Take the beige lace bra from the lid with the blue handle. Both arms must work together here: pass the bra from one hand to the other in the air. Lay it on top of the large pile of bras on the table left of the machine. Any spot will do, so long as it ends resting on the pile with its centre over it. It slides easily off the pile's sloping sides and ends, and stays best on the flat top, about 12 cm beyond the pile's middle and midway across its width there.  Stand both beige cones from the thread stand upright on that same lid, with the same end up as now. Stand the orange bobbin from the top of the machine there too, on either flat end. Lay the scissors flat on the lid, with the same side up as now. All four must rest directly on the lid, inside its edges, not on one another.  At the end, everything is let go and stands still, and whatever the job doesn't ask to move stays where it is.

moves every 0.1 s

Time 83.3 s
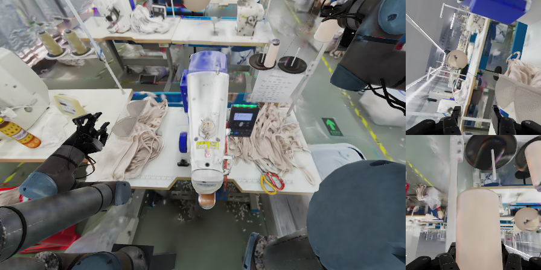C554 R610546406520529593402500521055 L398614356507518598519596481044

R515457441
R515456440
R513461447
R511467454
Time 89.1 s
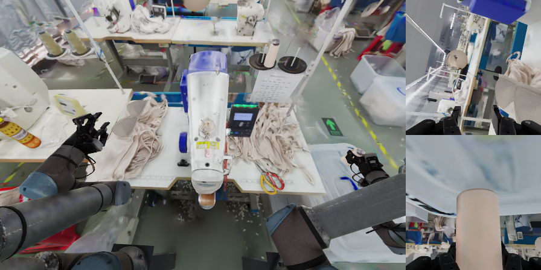C554 R704693357523536590403501524055 L398614356507518598519596481044

hold
R500500500
hold
R500501500
hold
R500502500
R500502500
R500502500
R500502500
R500502500
R500502500
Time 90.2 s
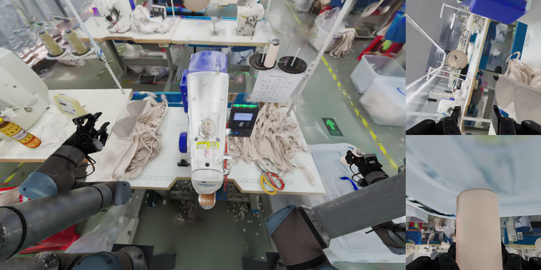C554 R704693357523536590403501524055 L398614356507518598519596481044

R500502500
R500502500
R500502500
R500502500
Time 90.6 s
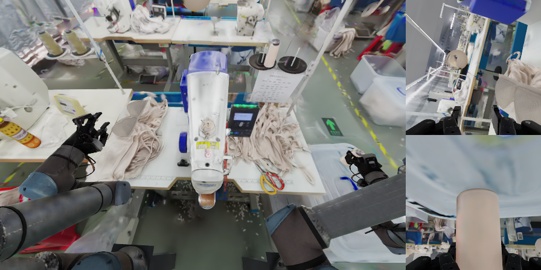C554 R704694357523536590403501524055 L398614356507518598519596481044

R500502500
R500502500
R500500500
hold
R500499500
R500498500
R500497500
R500496500
R500496500
R500496500
R500497500
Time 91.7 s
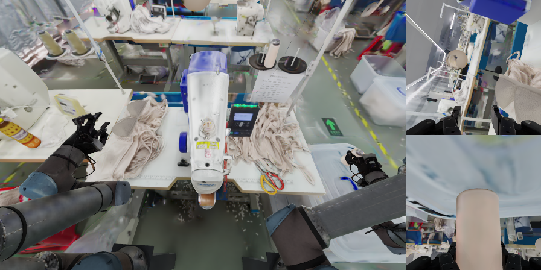C554 R704694357523536590403501524055 L398614356507518598519596481044

R500498500
hold
hold
hold
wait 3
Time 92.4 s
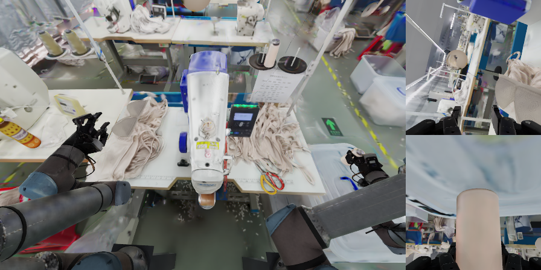C554 R704693357523536590403501524055 L398614356507518598519596481044

R500500500500500500533
R500500500500500500533
R500499500500500500533
R500499500500500500533
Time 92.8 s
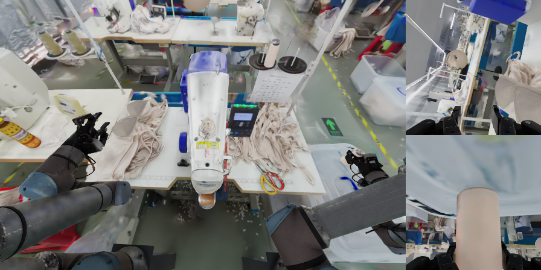C554 R704693357523536590403501524065 L398614356507518598519596481044

R499488498500500500530
R498477495500500500515
R497459491
R497444487
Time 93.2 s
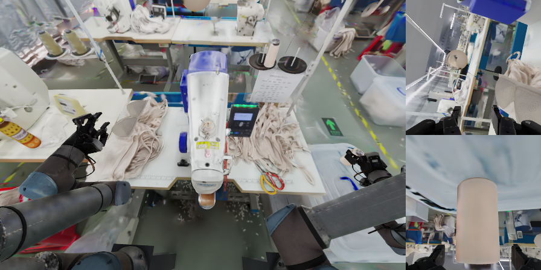C554 R704688356523536590403501524088 L398614356507518598519596481044

R493429485
R489419484
R477415487499502501500
R466415490498504501500
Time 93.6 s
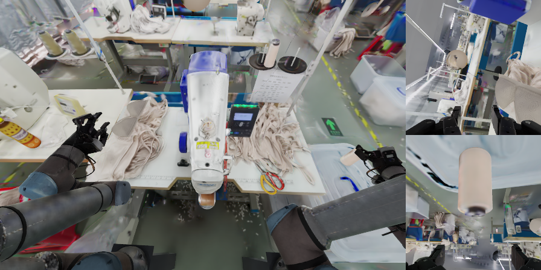C554 R701670353523536590403500525088 L398614356507518598519596481044

R470436493498504501500
R459442498497505502500
R449446502496506503500
R439445506495507504500
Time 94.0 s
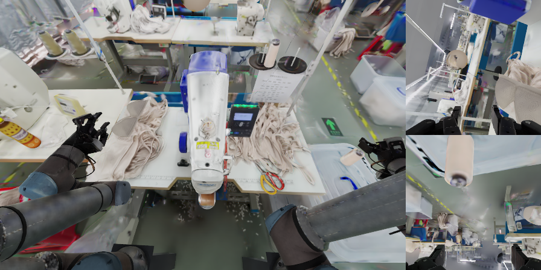C554 R692654352526539588404500529088 L398614356507518598519596481044

R430443508494509504500
R444457506495507503500
R442457506495507503500
R440456506495508503500
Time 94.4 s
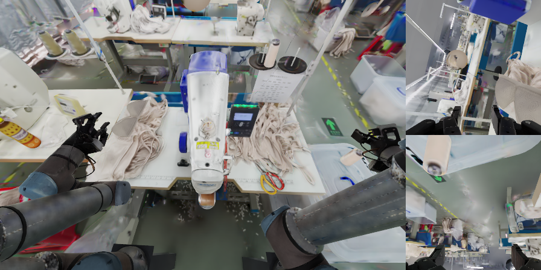C554 R677642354531544585406498535088 L398614356507518598519596481044

R433451508495508504500
R428446509494509504500
R443458506496507503500
R441457506495507503500
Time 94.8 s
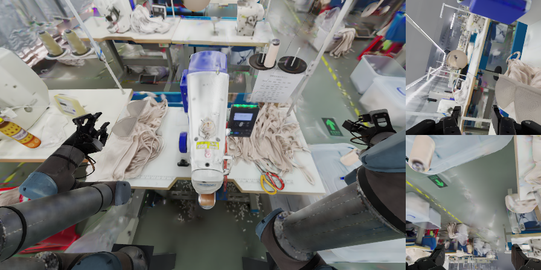C554 R662630356535548580409497541088 L398614356507518598519596481044

R439455506495508503500
R433450508495508504500
R428446509494509504500
R444457507496507503500
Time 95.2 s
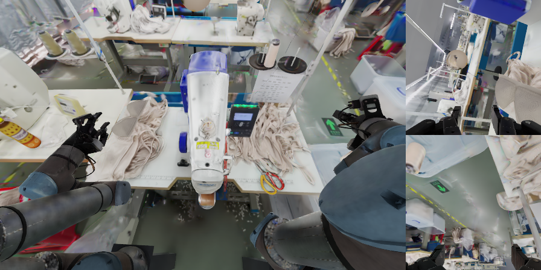C554 R646619358538553576412497547088 L398614356507518598519596481044

R442455507496507503500
R440453507495508503500
R434448508495508504500
R428444508494509504500
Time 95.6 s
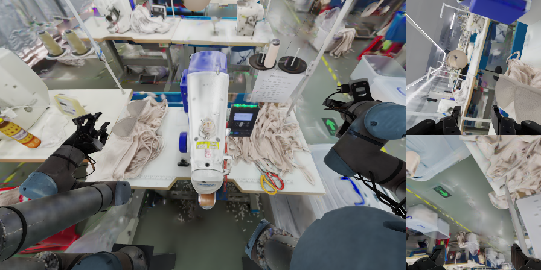C554 R632608360541557571415496553088 L398614356507518598519596481044

R443456506496507503500
R441454506496507503500
R440453507495508503500
R434448508495508503500
